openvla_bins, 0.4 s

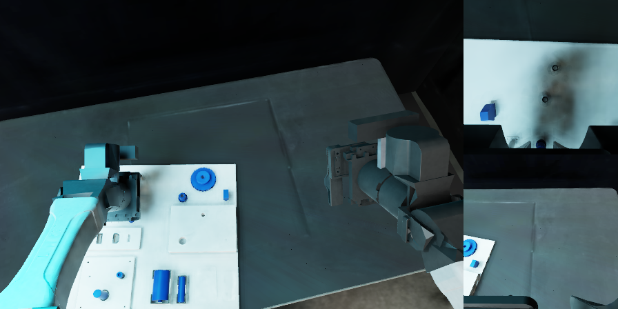R 209 46 625, -17 -32 93, 98 -18 11, 73. L -231 138 784, -2 11 99, 100 -4 2, 28. Camera 794, 1 -45 -89

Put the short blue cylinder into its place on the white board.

128 128 128 128 128 128 252 128 128 129 128 128 128 94
